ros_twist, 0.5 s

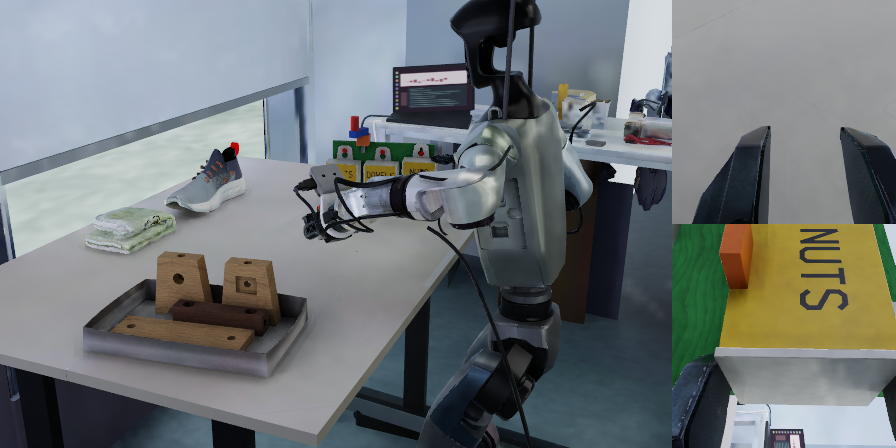R 259 -351 86, 98 -21 -3, 3 0 100, 56. L 258 200 117, 72 -47 -51, -55 -84 0, 24. Camera -339 1240 549, 45 -83 -33, -88 -47 0

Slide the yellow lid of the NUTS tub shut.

right_twist: {linear: {x: -0.006, y: -0.009, z: 0.003}, angular: {x: 0.00, y: 0.00, z: 0.00}}
right_gripper: {position: 0.016}
left_twist: {linear: {x: 0.000, y: 0.000, z: 0.000}, angular: {x: 0.00, y: 0.00, z: 0.00}}
left_gripper: {position: 0.024}
